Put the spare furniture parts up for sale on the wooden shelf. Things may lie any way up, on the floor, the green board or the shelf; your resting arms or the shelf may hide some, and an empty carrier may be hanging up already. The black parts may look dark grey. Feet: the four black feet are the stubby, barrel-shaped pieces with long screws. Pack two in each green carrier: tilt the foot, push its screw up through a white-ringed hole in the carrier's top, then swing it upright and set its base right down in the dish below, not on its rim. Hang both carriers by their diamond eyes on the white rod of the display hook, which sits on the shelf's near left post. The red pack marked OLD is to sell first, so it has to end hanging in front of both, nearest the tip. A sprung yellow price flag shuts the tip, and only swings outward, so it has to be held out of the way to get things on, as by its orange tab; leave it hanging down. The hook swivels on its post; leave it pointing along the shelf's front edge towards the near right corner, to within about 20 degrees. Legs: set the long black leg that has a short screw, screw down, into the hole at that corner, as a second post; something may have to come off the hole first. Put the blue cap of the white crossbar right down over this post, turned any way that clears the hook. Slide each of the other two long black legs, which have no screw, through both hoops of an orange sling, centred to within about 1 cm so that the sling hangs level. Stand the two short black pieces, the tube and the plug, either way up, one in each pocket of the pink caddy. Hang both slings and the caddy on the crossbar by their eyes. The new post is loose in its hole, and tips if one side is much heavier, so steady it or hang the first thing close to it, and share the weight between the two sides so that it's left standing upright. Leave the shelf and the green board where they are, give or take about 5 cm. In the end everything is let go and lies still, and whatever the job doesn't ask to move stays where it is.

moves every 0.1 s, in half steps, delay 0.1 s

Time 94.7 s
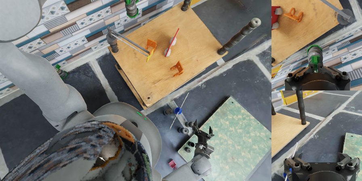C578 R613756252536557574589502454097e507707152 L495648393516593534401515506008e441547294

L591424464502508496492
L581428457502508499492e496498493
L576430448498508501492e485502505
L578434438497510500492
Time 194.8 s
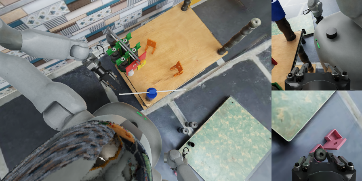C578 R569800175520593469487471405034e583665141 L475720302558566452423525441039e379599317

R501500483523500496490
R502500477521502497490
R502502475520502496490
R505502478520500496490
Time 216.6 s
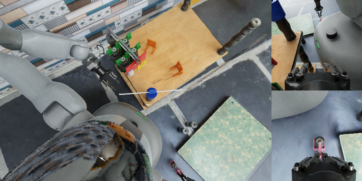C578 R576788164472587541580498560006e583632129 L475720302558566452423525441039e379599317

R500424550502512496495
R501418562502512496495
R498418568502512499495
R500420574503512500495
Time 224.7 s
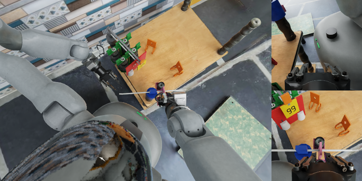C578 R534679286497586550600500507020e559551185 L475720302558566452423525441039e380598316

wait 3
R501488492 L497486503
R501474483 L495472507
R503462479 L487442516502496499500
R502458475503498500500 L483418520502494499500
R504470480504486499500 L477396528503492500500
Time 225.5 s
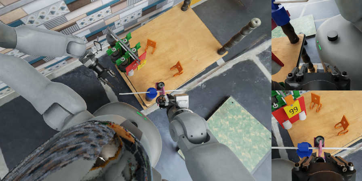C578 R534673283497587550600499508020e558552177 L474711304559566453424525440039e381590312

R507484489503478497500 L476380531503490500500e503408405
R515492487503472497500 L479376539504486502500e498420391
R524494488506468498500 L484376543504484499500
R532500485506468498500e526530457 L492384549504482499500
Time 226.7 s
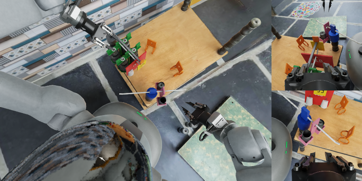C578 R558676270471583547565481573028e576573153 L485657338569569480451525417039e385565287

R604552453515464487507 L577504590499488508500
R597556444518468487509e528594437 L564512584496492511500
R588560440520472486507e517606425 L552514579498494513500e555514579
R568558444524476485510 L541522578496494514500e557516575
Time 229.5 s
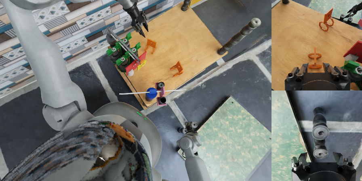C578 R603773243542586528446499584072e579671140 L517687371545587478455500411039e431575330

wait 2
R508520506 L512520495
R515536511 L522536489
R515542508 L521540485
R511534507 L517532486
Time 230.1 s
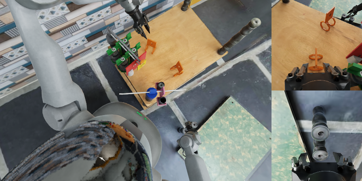C578 R604778245542586528446499584072e579673142 L520691370545587478456501410039e433576331

R505520503 L509518492
R505514503 L508516493
R508516506 L509516495
R508516503 L508518493
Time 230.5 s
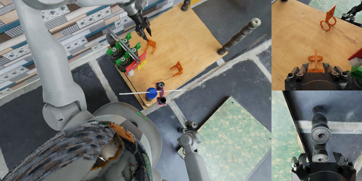C578 R606782246542586528446499584072e578676144 L522695369545587478456500410039e436578333

R505514503 L506514495
R505514503 L506514495
R507512505 L508514493
R505512503 L506514495
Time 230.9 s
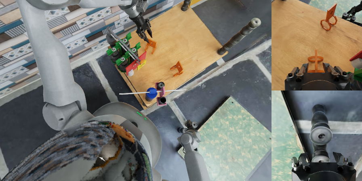C578 R607785247542586528446499584072e577678145 L524698368545587478456500410039e437579333

R504508502 L505510496
R500504500500500500460 L502504496500502500460
R500502500500500500460 L500500497500502500460
R500500500500500500460 L500500500500500500472e491504502
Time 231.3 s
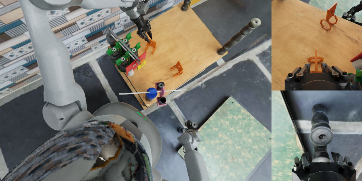C578 R608786247542586528446499584054e577678146 L524700368545587478455500410018e438580334

R500500500500500500460 L500500500500500500492e491504502
R500500500500500500460 L499502498500500500495
R500500500500500500460 L499502498500500500495
L499502498500500500495
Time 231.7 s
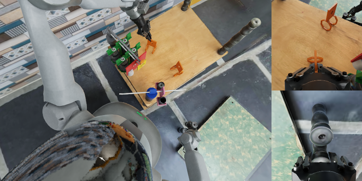C578 R608786247542586528446499584047e577678146 L525699368545587478455500410006e437580334

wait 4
R500486500 L497486500
R500472500 L497470500
R502436511502498509490 L502436493
R505406522504496517490 L504412486
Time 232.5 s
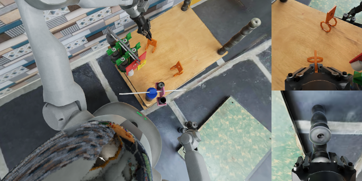C578 R606783247540588528445498584047e578676145 L524695367545587478456500410006e436578332

R513376546508494519490 L515388466
R510368560510494523490 L521380448500502500495e465454456
R506364571512496526490 L523374441e465458456
R506366571513498528490 L524370442
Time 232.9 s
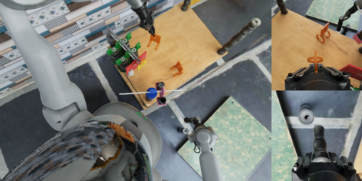C578 R604761257521592533444484581047e584668144 L527672360544587478456500410006e430568324

R503368568515500527490 L521368448500504497495
R502370567515502527490 L519370452
R498370562515504527490 L517390464
R495368562516506525490 L515408471
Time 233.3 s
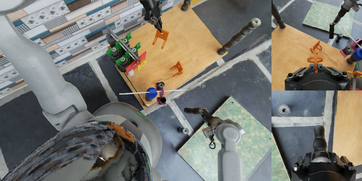C578 R602735270500591542450464578047e589664149 L531647349544587477454500411006e427560315

R488368560518508527490 L508440482e494492487
R486368557516508528490 L508460491e496498495
R484370556518510530490 L503482495
R483370560519510528490e520482530 L502492499
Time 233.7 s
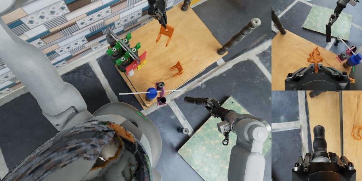C578 R597709282483584552464446576047e593662155 L533636346545587477454500411006e426558311

R478374561519510528490e520482533
R473378560518508530490
R467386566517506533490
R467384576520506533490
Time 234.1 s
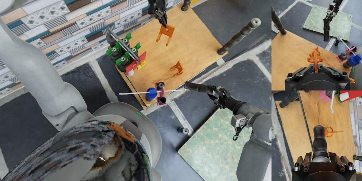C578 R591683294469571564482430569047e597660163 L533635346545587477454501411006e426558311

R463390582521504534490
R456394587521502534490e512508566
R449410591523498536490e506514569
R445428589523496536490
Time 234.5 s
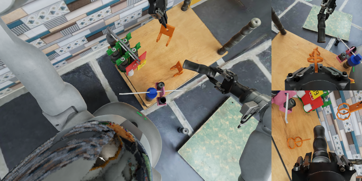C578 R583661311456550574503418557047e599662176 L533635345545586477454501411006e426558311

R446460575519496531490
R449478560518496527490
R460496537513496521490
R470504520507498515490
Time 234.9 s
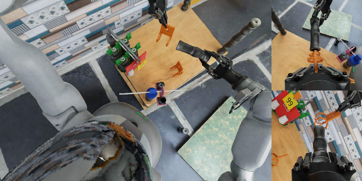C578 R573653325445530578519413546047e598668186 L533635345545586477454501411006e426558311

R488500508504500507490
R496498501
R500494500
R500494500
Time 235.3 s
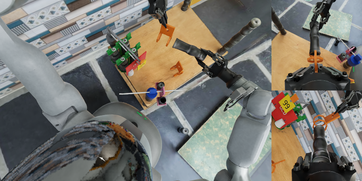C578 R570654327444526578523413545047e596671187 L533635345545586477454501411006e426558311

R500494500
hold
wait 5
R491498505
R481496508
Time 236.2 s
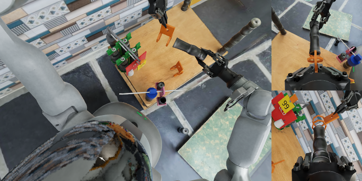C578 R570653327444525579523413544047e596671187 L533635345545586477454501411006e426558311

R478498508
R482500507
R485502507
R487502506
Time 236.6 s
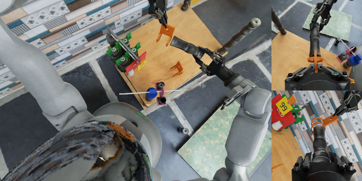C578 R567652329444525579524413544047e596672188 L533635345545586477454501411006e426558311

R487504506
R487504506
R485504507
R484502509
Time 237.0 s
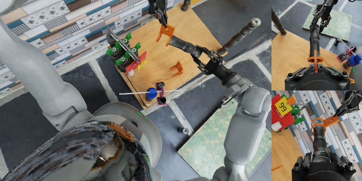C578 R564652330444525579523413544047e596672189 L533635346545586477454501411006e426558311

R485502507
R491502502
hold
hold
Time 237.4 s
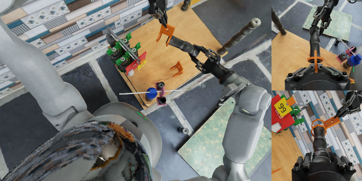C578 R562652331444525579523413544047e595673191 L533635345545586477454501411006e426558311

hold
R490502506
R481502511
R474500512
R474500512
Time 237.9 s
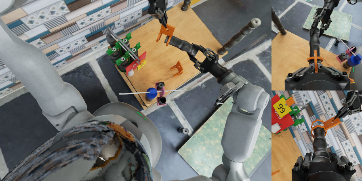C578 R560652333444525579523413544047e595673192 L533635345545586477454501411006e426558311

R478500511
R481500508
R484500509
R485502507
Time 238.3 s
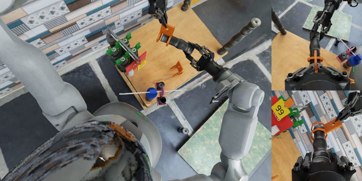C578 R556652335444525579523413544047e595674194 L533635345545586477454501411006e426558311

R485502507
R487500506
R485500505
R485500507
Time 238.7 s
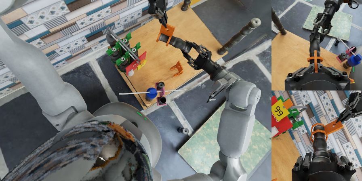C578 R554652336444525579523413544047e594674195 L533635345545586477454501411006e426558311

R485500507
R490500503
R496500501
hold
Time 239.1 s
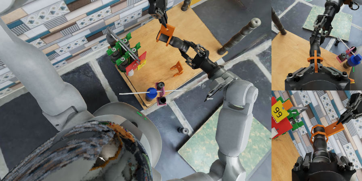C578 R552652337444525579523413544047e594674196 L533635345545586477454501411006e426558311

hold
R488502508
R476502512
R469500513
R474500512
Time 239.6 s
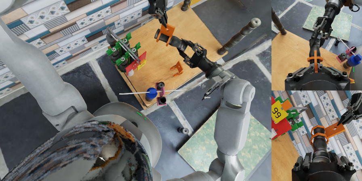C578 R550653338444525579523413544047e594675198 L533635346545586477454501411006e426558311

R479502510
R488502505
R490502503
R490502506
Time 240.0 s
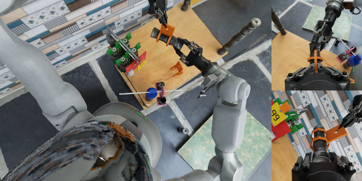C578 R546653340444525579523413544047e593675200 L533635346545586477454501411006e426558311

R485502507
R485502507
R487500506
R493500504499500498520
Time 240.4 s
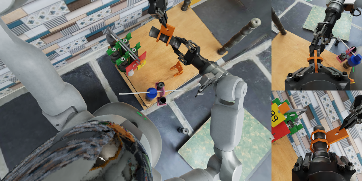C578 R543653341444525579523413544047e592676202 L533635346545586477454501411006e426558311

R497502500499500498520
R500502500499500498517
R502504499499500498506
R502504499
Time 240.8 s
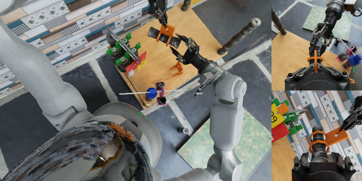C578 R542652342444525579523413544064e593675202 L533635346545586477454501411006e426558311

R502506499
R502506499
R502506499
R500504500
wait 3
R510498487
R519494476
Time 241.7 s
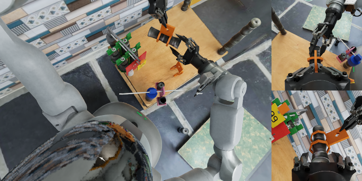C578 R542653341444526579522413545064e593675202 L533635346545586477454501411006e426558311

R533488461
R539486453
R549510453499504490500
R556534455497504481500
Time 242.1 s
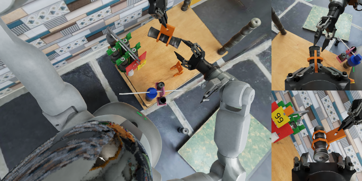C578 R548652334444527578521413545064e594674194 L533635346545586477454501411006e426557311

R566568448494504471500 L489496496
R579590445492506462500 L479492494498502501494
R580606439487506461500e498492428 L454482487497504503494
R573612437486506459500e494496431 L435476482496506501494
